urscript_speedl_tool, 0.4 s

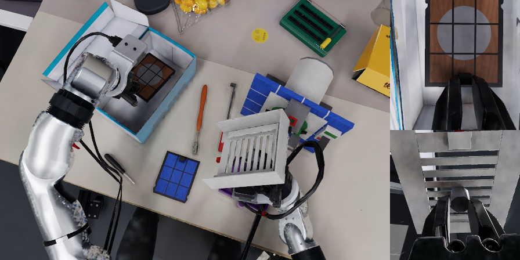R 104 577 112, -55 -74 38, -22 -32 -92, 18. L -134 693 299, 24 93 26, 80 -3 -60, 11. Camera 807, 0 96 28, 100 0 0

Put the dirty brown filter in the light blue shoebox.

speedl(in_tool([0.000, 0.000, 0.000, 0.00, 0.00, 0.00]), a=5) # right
rq_move(255) # right
speedl(in_tool([-0.027, 0.001, 0.081, 0.01, 0.00, -0.01]), a=5) # left
rq_move(255) # left
